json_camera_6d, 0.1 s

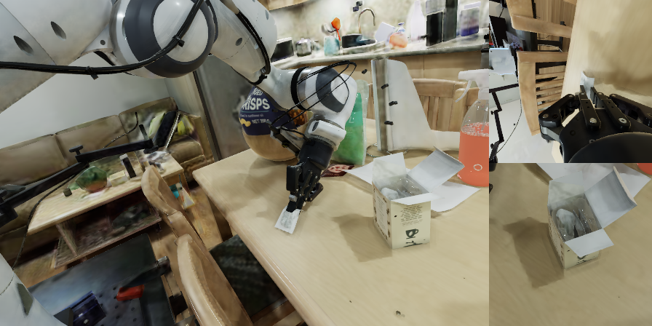R 116 106 662, -39 91 -16, 65 40 64, 15. Camera 416, -23 -89 -39
{"arm": {"position": [0.116, 0.106, 0.662], "rotation": [-0.647, -0.147, 0.748, 0.654, 0.398, 0.644], "gripper": 0.015}}

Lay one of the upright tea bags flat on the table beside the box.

{"arm": {"position": [0.120, 0.101, 0.659], "rotation": [-0.655, -0.149, 0.741, 0.646, 0.399, 0.651], "gripper": 0.055}}
